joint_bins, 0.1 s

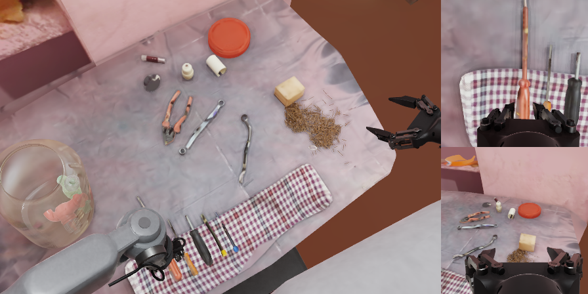R joints 84 -73 -86 116 5 -29 -80, 301 -448 257, 75 33 -56, 40 -92 -1, 89. L joints 2 -49 77 -106 -145 13 -66, 244 106 18, -12 -1 -99, 5 -100 1, 34. Camera 124 30 1110, 29 -15 -95, -45 -89 0

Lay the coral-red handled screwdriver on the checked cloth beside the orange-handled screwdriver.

128 128 128 128 128 128 128 255 124 130 126 120 127 124 121 104
